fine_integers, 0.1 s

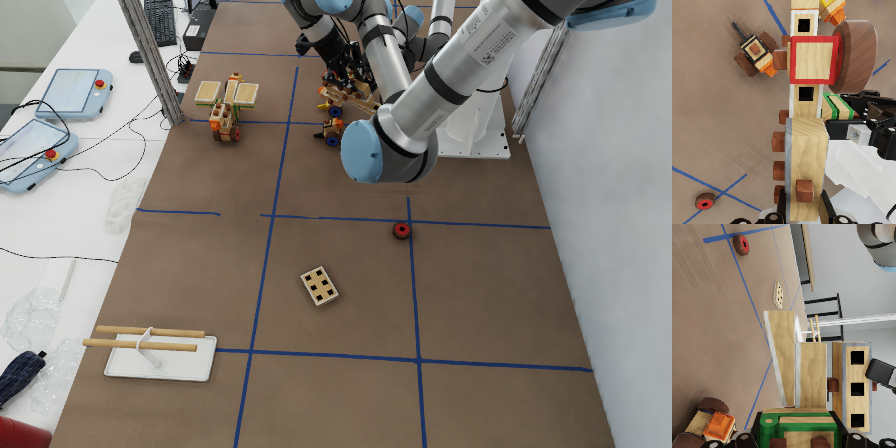R 368 57 193, 55 77 -31, 24 21 95, 64. L 370 126 267, -54 2 -84, -55 -77 34, 31. Camera 385 1124 1007, 2 -57 -82, -100 -4 0
36759,5674,19335,7868,21815,16146,6396,36952,12616,26719,26786,-9817,-8027,3127

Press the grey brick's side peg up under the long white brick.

36759,5674,19335,7868,21822,16143,2439,36770,12310,26513,26801,-9839,-8150,0
